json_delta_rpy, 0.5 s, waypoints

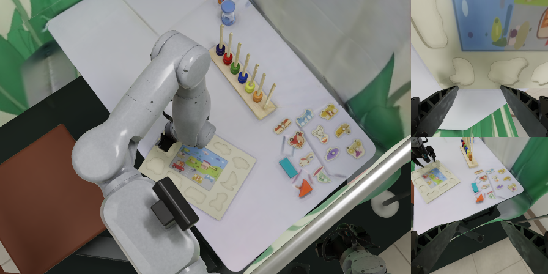R 387 -242 181, 21 53 -82, 93 -37 0, 78. L 199 301 12, -17 41 -90, -92 -38 0, 78. Camera 15 -169 1780, 15 21 -97, 81 -59 0

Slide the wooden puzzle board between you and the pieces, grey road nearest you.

{"right": {"position": {"x": -0.1, "y": 0.2, "z": -0.1}, "rotation": {"roll": 0.0, "pitch": 0.0, "yaw": 0.1}, "grip": 1.00}, "left": {"position": {"x": 16.3, "y": -22.2, "z": -0.2}, "rotation": {"roll": -0.7, "pitch": -0.2, "yaw": -3.3}, "grip": 1.00}}
